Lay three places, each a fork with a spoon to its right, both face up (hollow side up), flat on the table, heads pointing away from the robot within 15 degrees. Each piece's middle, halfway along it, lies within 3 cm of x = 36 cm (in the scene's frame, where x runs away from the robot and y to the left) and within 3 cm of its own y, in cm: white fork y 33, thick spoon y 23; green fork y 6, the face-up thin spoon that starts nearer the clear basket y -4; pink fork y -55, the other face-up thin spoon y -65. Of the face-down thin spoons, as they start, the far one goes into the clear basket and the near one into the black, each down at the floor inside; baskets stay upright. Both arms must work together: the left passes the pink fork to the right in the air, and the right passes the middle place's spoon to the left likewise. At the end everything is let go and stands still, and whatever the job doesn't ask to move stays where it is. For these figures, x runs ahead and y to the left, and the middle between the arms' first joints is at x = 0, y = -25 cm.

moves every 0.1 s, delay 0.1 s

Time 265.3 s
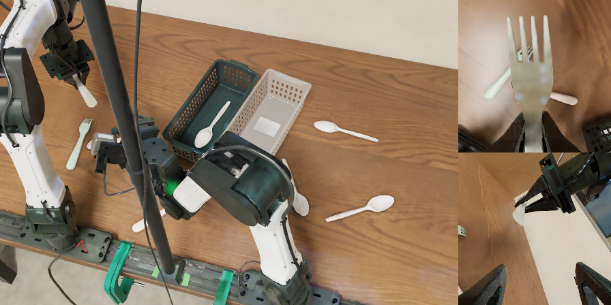C557 R444701398441500581546417533058 L417707431503600497583499556013

R503496494452498569500 L470515519501517502490
R503495495452498569500 L470516519501517502490
R503495495452498570500 L469516519501517502490
R503495494452498570500 L468516519501517503490
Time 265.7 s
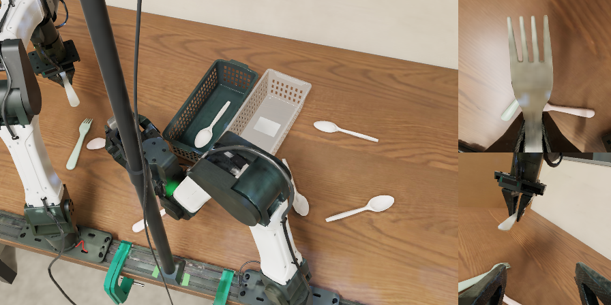C557 R443699397441499581581492559058 L406712436503600498590499543013

R503495494452498570500 L467516519501517503490
R503495495452498569500 L467516518501517503490
R503495495452498569500 L466517518501517503490
R503495494452498569500 L466517518500517503490
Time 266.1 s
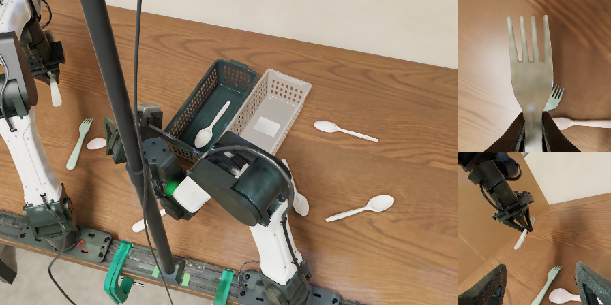C557 R443697397442498581565559548058 L397716440502600499595498532013

R503495494452498569500 L466517518500517503490
R503495495453498569500 L466517518500517504490
R515497497462501549500 L467518517501516504490
R526498499472503530500 L466518517501516503490
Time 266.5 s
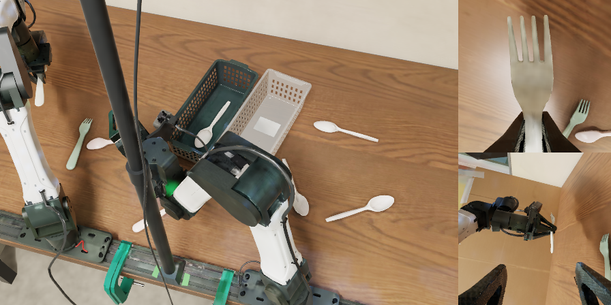C557 R445696398442499582512599509058 L387720445501600499598499518013

R538497501479505515500 L470516515500515503490
R545496506483507508500 L473515514500513503490
R547498506485506504500 L477514513500512503490
R532498502490503504500 L484511510500509502490
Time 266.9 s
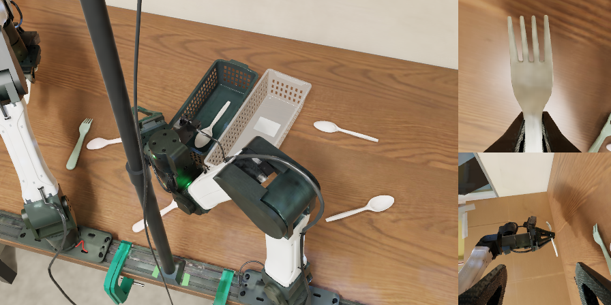C557 R457697401449513585498599484058 L378724449500600500600500505013

R531500501490503503500 L483512509500509502490
R535505501488503501500 L481513510500509502490
R543504503486504500500 L478515511500509502490
R531498501491503502500 L483514509499507502490
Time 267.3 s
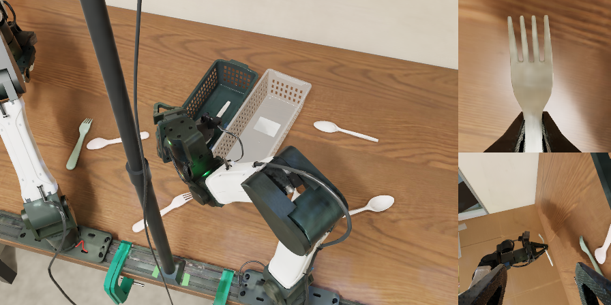C557 R469698403454525585497596471058 L373727451499600501600501497013

R529498501491502502500 L484515508499508502490
R532502502489502501500 L484515509499508502490
R540500505488504500500 L481517509499509502490
R526491504494502503500 L484515506499507502490
